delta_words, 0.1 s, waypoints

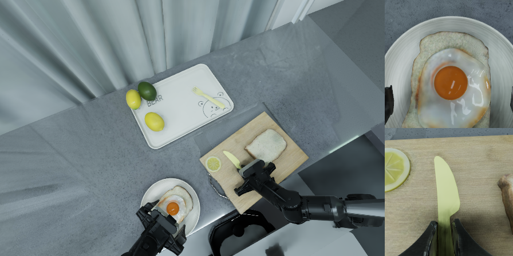R 173 734 118, -40 74 55, 81 1 58, 13. L -70 675 -28, 27 84 47, 75 12 -65, 99. Camera 763, 0 94 35, 100 0 0

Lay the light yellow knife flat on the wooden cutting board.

R right 1 up 14 away 1 tipaway 0 open 17 L right 1 down 24 away 3 tipright 6
